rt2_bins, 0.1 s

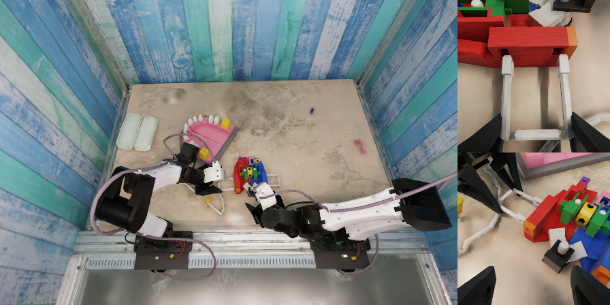R 119 -14 90, 65 52 -55, 63 -78 0, 59. L 202 112 27, 2 -70 -72, -100 -5 2, 50. Camera -176 59 924, 50 1 -86, -1 -100 -2

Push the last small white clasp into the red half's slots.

0 128 128 128 128 128 128 88 128 126 128 128 128 128 134
